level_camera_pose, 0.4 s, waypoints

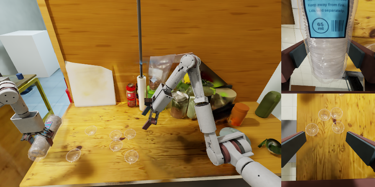R 15 440 435, -46 89 -1, -3 -1 100, 78. L -460 556 396, 0 100 0, 99 1 15, 62. Base. Camera 623, 0 55 83, 100 0 0
R504610359454589499497499600078 L385639349500600500599501515062 B500500500

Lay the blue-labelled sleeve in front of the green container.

R504610359454589499498499600078 L386635349500600500599500514056
